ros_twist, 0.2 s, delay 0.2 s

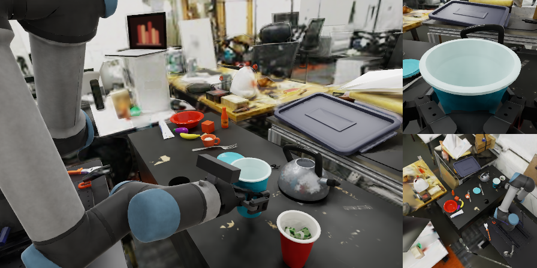R 502 -300 100, 90 22 -38, 24 -97 0, 80. Camera 206 -642 462, 42 80 -43, 87 -49 -9

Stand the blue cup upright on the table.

twist: {linear: {x: -0.001, y: 0.002, z: -0.053}, angular: {x: 0.00, y: 0.00, z: 0.00}}
gripper: {position: 0.080}
